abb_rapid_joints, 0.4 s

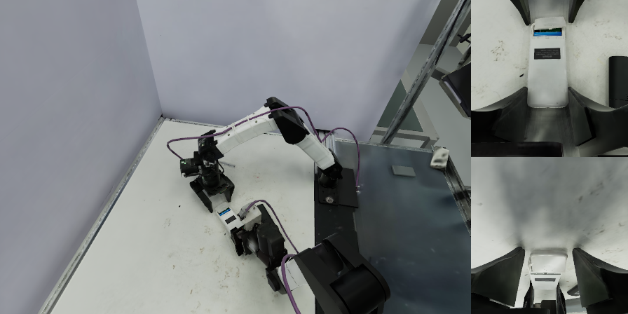R joints 19 132 105 -64 0 62, 387 -135 13, -2 0 -100, -68 -73 1, 65. L joints -52 112 36 53 -6 -3, 291 -34 19, 65 -66 -38, -71 -71 0, 54. Camera 234 381 826, 12 -67 -73, -98 -19 1
T_ROB_R: MoveAbsJ [18.8,131.9,104.8,-64.2,0.1,62.2], vmax, fine, tool0;
T_ROB_R: g_MoveTo 65.0;
T_ROB_L: MoveAbsJ [-51.8,111.6,36.0,53.2,-6.2,-3.3], vmax, fine, tool0;
T_ROB_L: g_MoveTo 53.8;

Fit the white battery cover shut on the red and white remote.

T_ROB_R: MoveAbsJ [18.4,131.1,106.7,-64.8,4.2,61.9], vmax, fine, tool0;
T_ROB_R: g_MoveTo 38.2;
T_ROB_L: MoveAbsJ [-51.9,112.5,35.2,49.2,-6.5,-3.5], vmax, fine, tool0;
T_ROB_L: g_MoveTo 20.2;
